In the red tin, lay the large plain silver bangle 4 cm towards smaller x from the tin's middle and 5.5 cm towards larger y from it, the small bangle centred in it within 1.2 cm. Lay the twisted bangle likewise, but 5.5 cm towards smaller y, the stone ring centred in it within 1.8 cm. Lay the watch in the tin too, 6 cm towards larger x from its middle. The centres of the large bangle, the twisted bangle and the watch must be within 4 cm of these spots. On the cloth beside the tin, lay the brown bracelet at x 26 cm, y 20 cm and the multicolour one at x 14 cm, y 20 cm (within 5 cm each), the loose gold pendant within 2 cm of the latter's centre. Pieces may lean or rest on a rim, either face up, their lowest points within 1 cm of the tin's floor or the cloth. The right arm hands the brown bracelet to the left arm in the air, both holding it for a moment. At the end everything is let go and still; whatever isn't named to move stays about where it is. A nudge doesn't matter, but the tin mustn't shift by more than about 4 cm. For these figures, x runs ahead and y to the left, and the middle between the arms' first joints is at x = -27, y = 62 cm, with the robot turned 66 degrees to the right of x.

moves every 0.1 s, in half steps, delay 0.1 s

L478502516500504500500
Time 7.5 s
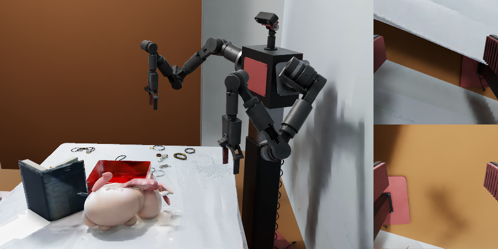C520 R451679816498600502466497594087e486647854 L545678608502600500466500594087e589650596

L454504533502508502500
L423506558502512504500e458472501
L399506575500516504500e439462507
L390506580500518502492
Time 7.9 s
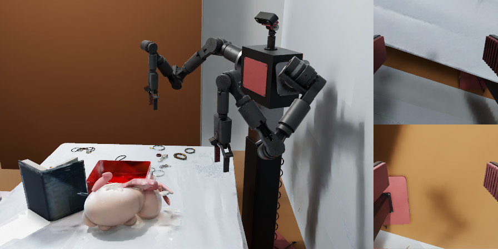C520 R451679816498600502466497594087e486647854 L534680617501600500473500596087e582648598

L388506584500518502492
L385506585502518504494
L383508587502518504500
L385508587502518504500
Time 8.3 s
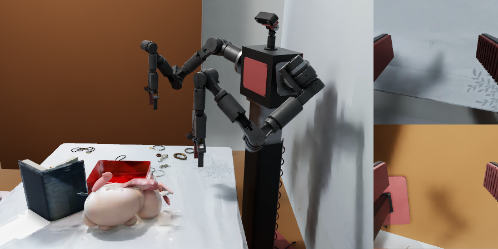C520 R451679816498600502466497594087e486647854 L510682633499600499486500599077e567640607

L385506587502516504500
L385506585500516502500
L385506587500518502500
L392518582502516504500
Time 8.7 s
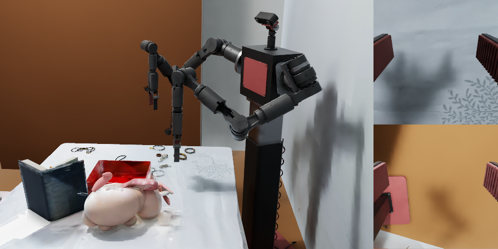C520 R451679816498600502466497594087e486647854 L487684651497600499500501600077e553632621

L401532577502514504500
L440544547502512502500
L478552518502508500500
L495532506
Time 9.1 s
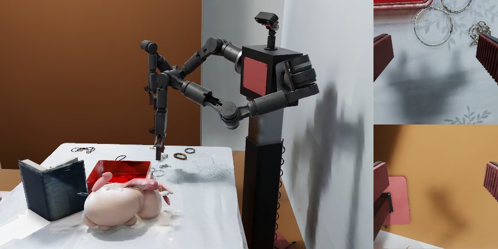C520 R451679816498600502466497594087e486647854 L470690664494600500510501599078e545624634

L500510502
hold
hold
hold
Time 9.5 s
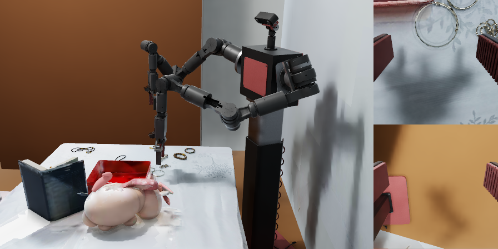C520 R451679816498600502466497594087e486647854 L470694663495600500511501599078e545625634

L492520503
L486540502
L486554502
L488558503
L492546503
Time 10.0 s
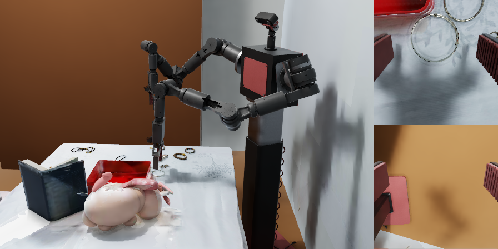C520 R451679816498600502466497594087e486647854 L467701664494600501511500599078e545626636

L498534502
L500524500
L500518500
L500508500
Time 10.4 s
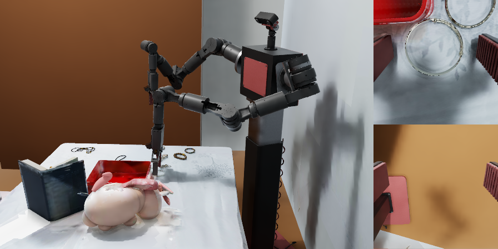C520 R451679816498600502466497594087e486647854 L466708664494600501511500599078e546628638

hold
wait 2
L500504500
L498504500
L500504500
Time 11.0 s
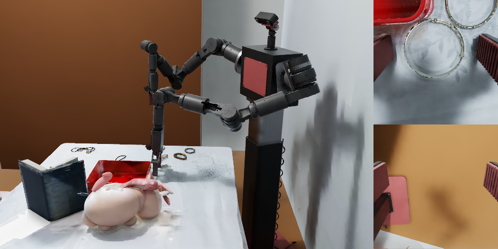C520 R451679816498600502466497594087e486647854 L466709664495600501511500599078e546628638

L500504502
L500506502
hold
L500504500
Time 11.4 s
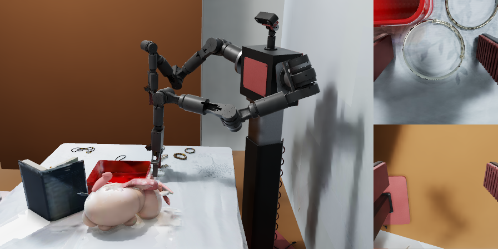C520 R451679816498600502466497594087e486647854 L466710664494600501511500599078e546628639

hold
L500504500
L500506500
L500506500
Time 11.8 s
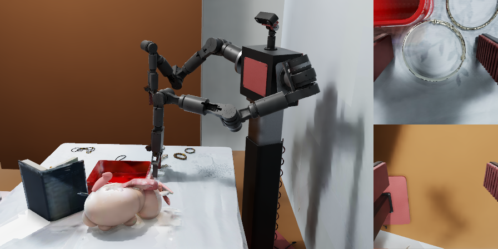C520 R451679816498600502466497594087e486647854 L466711664494600501511500599078e546628639

L500506500
L500504502
L500504500
L500500500
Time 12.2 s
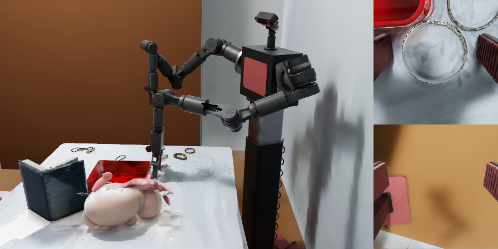C520 R451679816498600502466497594087e486647854 L466712664494600501511500599078e546629639

L500500500
hold
L500498500
L500496500
L500498500
L504498498500500500491
L508494497500500500491
L506492499500500500485
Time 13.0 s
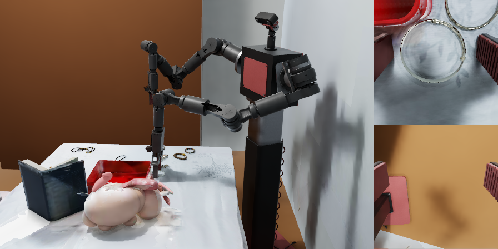C520 R451679816498600502466497594087e486647854 L466711665494600501512500599073e547629639

L502494498500500500492
L500498498500500500485
L500500498500500500488
L500500500500500500489
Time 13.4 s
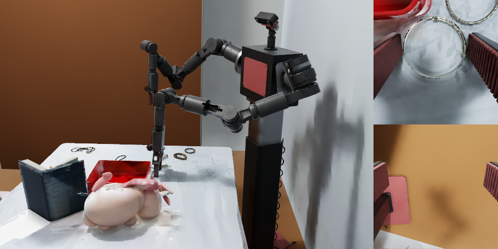C520 R451679816498600502466497594087e486647854 L467710665494600501511500599063e547629638

L500500500500500500489
L500500498500500500489
hold
L508476499
L516452498
L515416496502506504490
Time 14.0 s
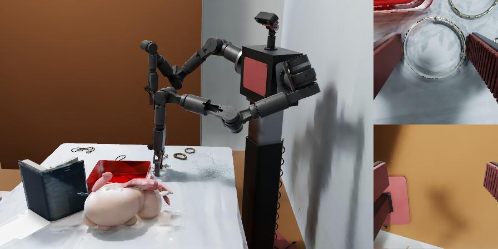C520 R451679816498600502466497594087e486647854 L468707664495600500512501599063e547629636

L511386495503512508490
L464414466506526519490
L412448442509540529490
L399476430511538529490
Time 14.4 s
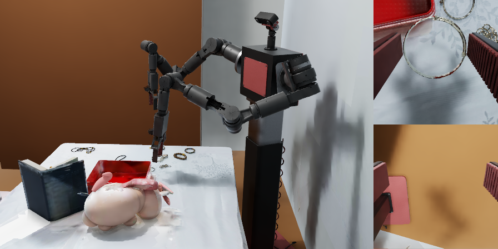C520 R451679816498600502466497594087e486647854 L464689660485599505529500596063e547626628

L401490430511536527490
L426496445506522519490
L448496462505508511490
L474496483
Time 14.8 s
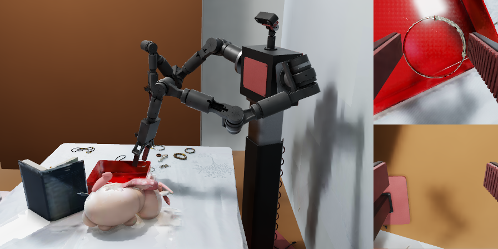C520 R451679816498600502466497594087e486647854 L447688647472595515549501587063e549624619

L492496497
L498498500
hold
hold
